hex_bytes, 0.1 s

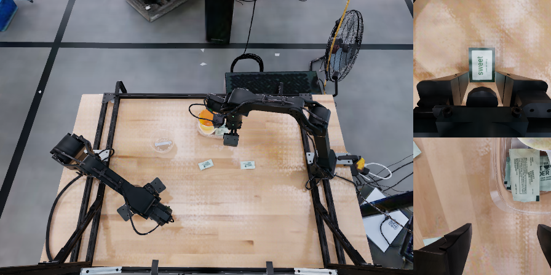R 107 935 448, 1 100 1, 15 -1 99, 55. L -248 981 189, -23 94 25, 74 0 67, 37. Camera 1020, 0 91 41, 100 0 0

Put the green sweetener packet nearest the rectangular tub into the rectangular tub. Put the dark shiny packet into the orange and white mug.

77D7328538048037B64D580080080080080080096D
